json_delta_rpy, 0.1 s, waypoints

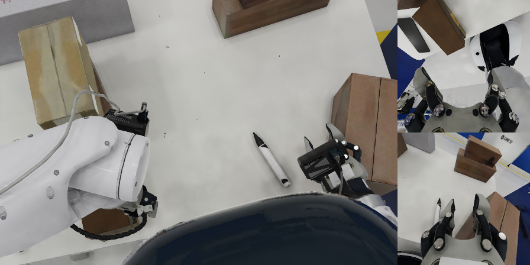R 371 -255 169, 95 6 -30, 16 -93 34, 40. L 334 110 239, -5 6 -100, -48 -88 -3, 115. Camera 189 22 1045, 27 -8 -96, -27 -96 0

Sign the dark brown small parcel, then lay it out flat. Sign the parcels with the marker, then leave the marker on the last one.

{"right": {"position": {"x": 8.2, "y": 26.6, "z": -24.8}, "rotation": {"roll": 2.0, "pitch": 12.5, "yaw": -1.9}, "grip": 0.35}, "left": {"position": {"x": 3.9, "y": 14.8, "z": -26.1}, "rotation": {"roll": -6.4, "pitch": -8.0, "yaw": 9.2}, "grip": 1.00}}
